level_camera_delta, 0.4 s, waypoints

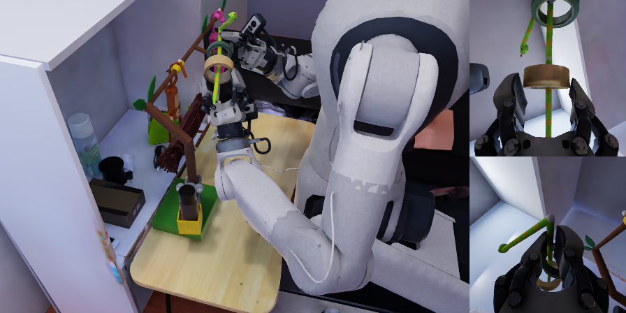R -36 495 942, -85 -53 -7, -53 84 10, 9. L -36 512 806, -18 -73 65, -95 31 9, 64. Camera 957, 0 69 73, 100 0 0

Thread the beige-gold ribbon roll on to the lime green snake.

R500500500500500499491 L501499538499500499460
